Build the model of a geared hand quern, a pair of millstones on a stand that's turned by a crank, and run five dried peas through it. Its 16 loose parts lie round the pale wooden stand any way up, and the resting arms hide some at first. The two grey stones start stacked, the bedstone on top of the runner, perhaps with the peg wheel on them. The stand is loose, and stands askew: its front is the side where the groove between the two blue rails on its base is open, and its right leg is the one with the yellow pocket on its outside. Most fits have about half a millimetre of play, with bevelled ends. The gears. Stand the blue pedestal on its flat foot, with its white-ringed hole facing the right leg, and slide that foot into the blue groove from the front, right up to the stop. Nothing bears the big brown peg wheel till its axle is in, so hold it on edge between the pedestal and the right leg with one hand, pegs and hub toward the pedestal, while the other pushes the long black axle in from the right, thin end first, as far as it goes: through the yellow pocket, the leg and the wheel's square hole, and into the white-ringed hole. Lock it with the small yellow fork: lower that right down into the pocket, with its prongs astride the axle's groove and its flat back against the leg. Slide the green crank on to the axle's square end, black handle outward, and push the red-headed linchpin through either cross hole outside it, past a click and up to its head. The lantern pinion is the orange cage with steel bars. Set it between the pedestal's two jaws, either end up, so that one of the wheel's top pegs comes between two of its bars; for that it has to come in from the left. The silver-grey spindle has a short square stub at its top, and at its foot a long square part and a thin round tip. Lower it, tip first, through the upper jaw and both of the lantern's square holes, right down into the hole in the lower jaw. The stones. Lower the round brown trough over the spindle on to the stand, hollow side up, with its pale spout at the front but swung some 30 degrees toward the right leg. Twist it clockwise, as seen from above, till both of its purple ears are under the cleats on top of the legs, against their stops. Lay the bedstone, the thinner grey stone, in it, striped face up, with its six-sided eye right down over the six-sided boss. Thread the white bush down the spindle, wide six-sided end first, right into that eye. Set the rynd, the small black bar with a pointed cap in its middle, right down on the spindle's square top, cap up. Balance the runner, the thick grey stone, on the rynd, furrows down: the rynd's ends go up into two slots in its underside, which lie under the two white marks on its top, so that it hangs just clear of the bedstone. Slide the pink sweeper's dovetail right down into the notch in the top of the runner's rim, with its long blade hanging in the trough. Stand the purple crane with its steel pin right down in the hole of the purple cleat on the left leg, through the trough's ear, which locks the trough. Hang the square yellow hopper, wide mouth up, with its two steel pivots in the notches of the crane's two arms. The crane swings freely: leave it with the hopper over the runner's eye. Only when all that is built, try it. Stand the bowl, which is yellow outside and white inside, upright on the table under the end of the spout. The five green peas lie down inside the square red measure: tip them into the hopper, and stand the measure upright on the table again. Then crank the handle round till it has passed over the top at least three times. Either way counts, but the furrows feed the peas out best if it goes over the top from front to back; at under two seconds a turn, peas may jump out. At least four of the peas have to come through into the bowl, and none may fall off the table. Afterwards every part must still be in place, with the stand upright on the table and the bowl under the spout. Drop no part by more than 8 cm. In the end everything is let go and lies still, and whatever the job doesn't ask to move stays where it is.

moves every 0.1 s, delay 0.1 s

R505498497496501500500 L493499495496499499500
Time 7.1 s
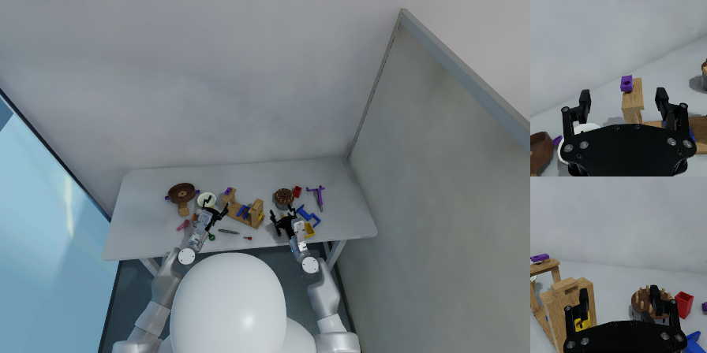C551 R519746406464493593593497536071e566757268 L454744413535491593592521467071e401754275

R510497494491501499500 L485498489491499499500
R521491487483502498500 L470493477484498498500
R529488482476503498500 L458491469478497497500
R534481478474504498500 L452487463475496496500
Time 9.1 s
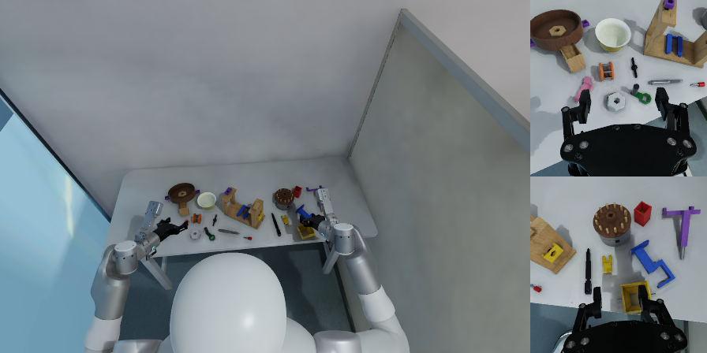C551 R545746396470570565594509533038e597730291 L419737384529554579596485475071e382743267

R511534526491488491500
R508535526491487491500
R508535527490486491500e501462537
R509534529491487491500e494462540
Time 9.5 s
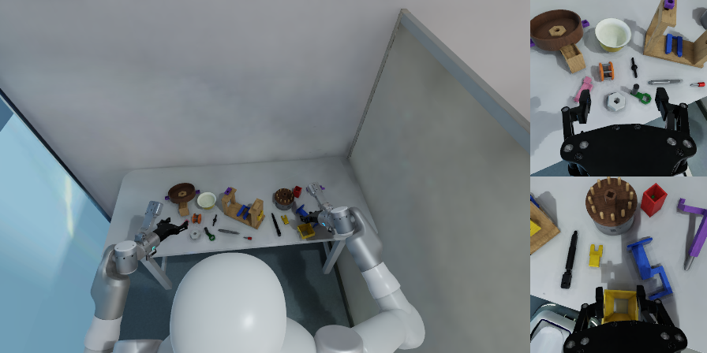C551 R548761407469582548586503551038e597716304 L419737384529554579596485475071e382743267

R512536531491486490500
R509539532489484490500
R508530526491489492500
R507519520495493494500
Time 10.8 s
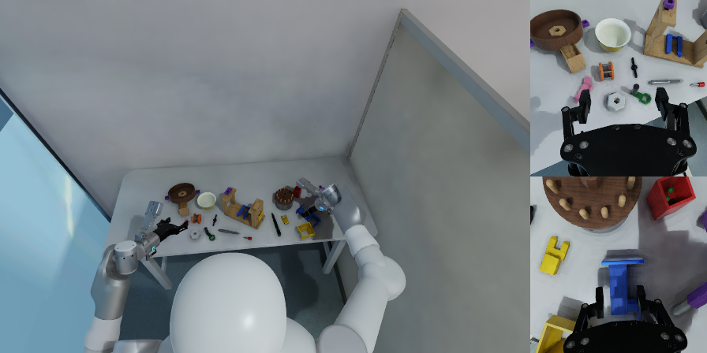C551 R550778420473591530574499568038e583706324 L419737384529554579596485475071e382743267

R495516503
R496513502
R499509502
R499506501
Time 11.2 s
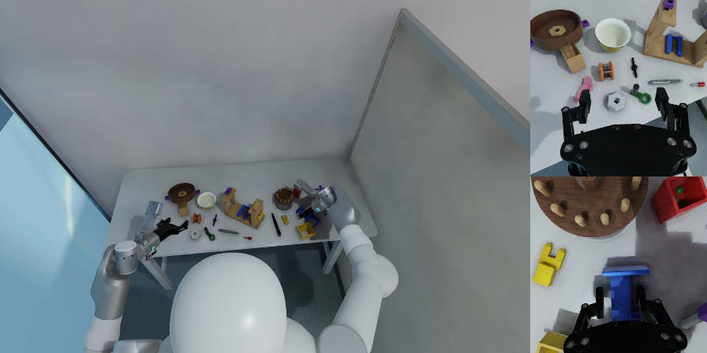C551 R549783422474592530574499567038e580707326 L419737384529554579596485475071e382743267

R499504500499500500462
R499503499499500500462
R499501499500500500474
R499501499500500500478
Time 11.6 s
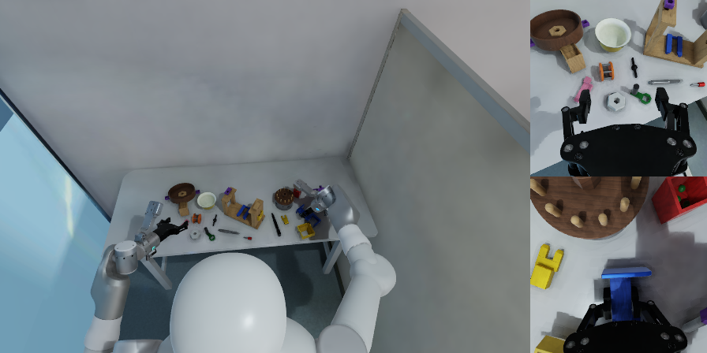C551 R549784422474592530574499567022e579708326 L419737384529554579596485475071e382743267

R499501499500500500478
R500501499500500500478
R500498500
R500494500
R500484500
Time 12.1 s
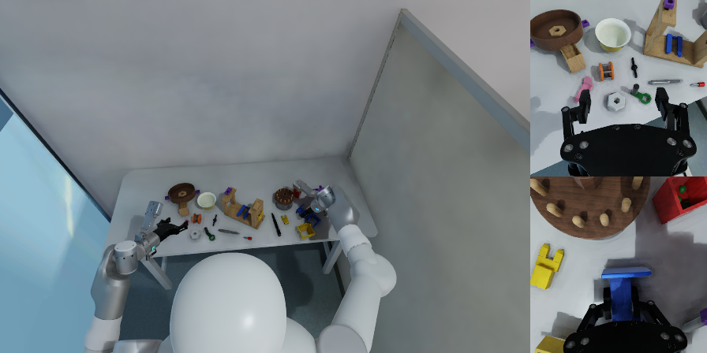C551 R549783422474592529574499567022e579707326 L419737384529554579596485475071e382743267

R499475501
R499476502
R499481501
R500490500
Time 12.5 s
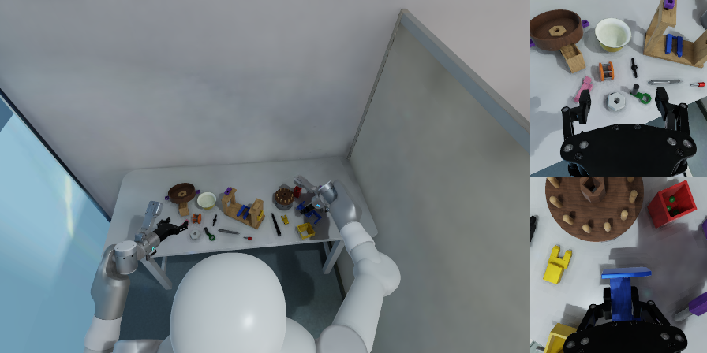C551 R548775422474592529574499567022e581704326 L419737384529554579596485475071e382743267

R500496501
hold
hold
R494492500 L504501501502501504460
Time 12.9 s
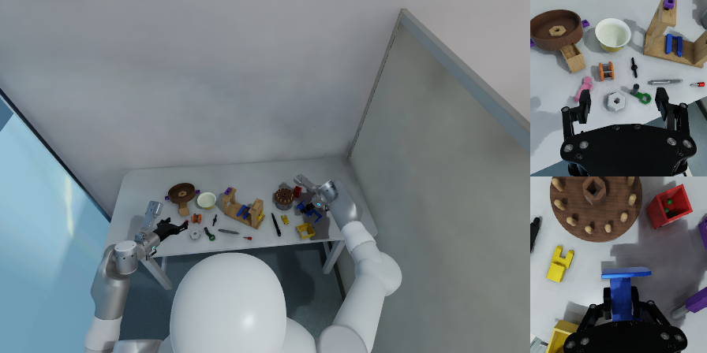C551 R548774422474592529574499567022e581703326 L419737384529554579596485475071e380742267

R488486499 L508502502505502508460
R472473499500499501490 L516503502509505515470e475475494
R462463498500499502490 L522506503512507521489e471469498
R451458498502498503490 L525510503513508526500
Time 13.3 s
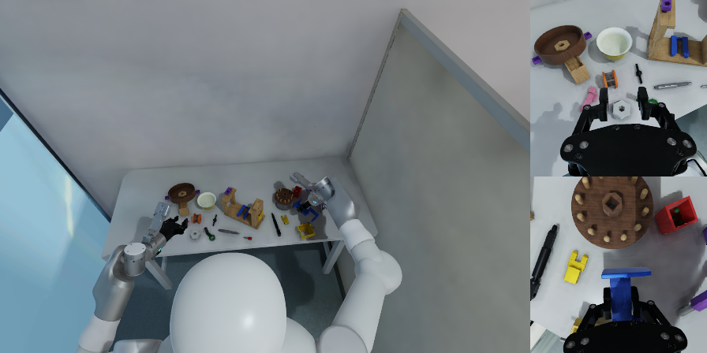C551 R537763420473592528574501567022e580701327 L425739387521549585594514468030e374735267

R448459497502499503490 L528509504514509526500
R444462495501499503490 L530507504515509526500
R442464496501498503490 L530507504515508526500
R444470496501498501490 L531507505515509525500
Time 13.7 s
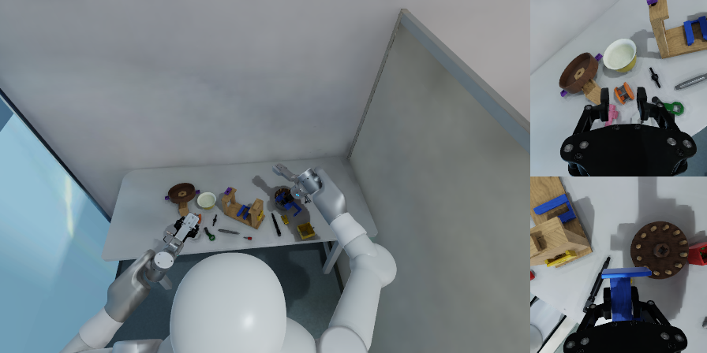C551 R516750417468590528574505568022e575696330 L434741389514538591579552466030e371730272

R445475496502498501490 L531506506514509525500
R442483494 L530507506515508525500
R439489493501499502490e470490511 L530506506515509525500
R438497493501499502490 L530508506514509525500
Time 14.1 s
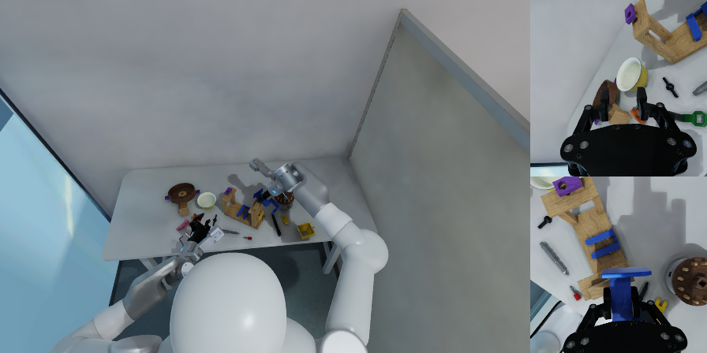C551 R489743414465589529572506569022e563689335 L447744392514521597543586474030e373729282

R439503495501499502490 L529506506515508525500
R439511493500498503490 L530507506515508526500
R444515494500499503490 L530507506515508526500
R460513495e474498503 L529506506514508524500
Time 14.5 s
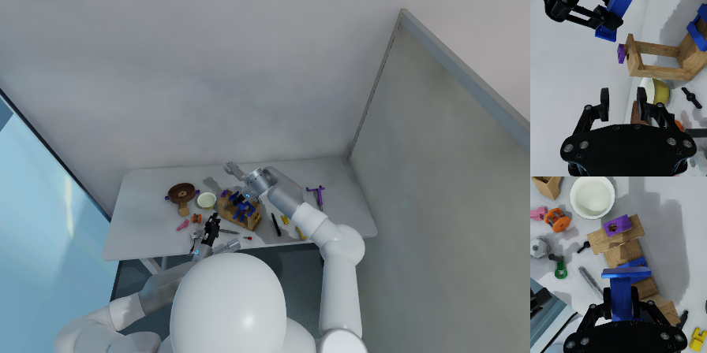C551 R468746411462588530571507570022e551690338 L457747395519508598509599490030e376728291

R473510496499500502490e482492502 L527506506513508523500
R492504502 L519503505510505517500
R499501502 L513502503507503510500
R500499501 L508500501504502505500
